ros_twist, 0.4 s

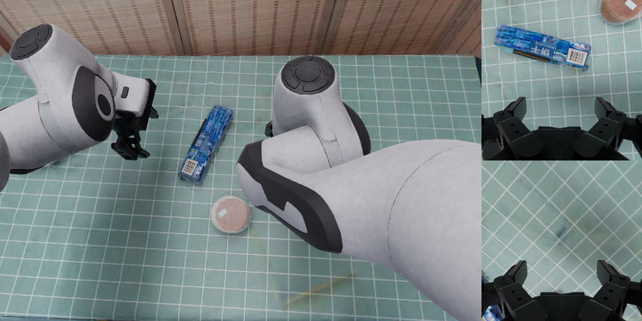R 427 -114 134, 3 -5 -100, -74 -67 1, 85. L 482 198 148, 4 -24 -97, -99 13 -7, 85. Camera 141 -27 850, 37 3 -93, 2 -100 -3

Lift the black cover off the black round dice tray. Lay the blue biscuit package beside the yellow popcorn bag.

right_twist: {linear: {x: 0.053, y: 0.105, z: -0.001}, angular: {x: 0.00, y: 0.00, z: 0.26}}
right_gripper: {position: 0.085}
left_twist: {linear: {x: 0.081, y: 0.054, z: 0.003}, angular: {x: 0.13, y: 0.00, z: -0.17}}
left_gripper: {position: 0.085}
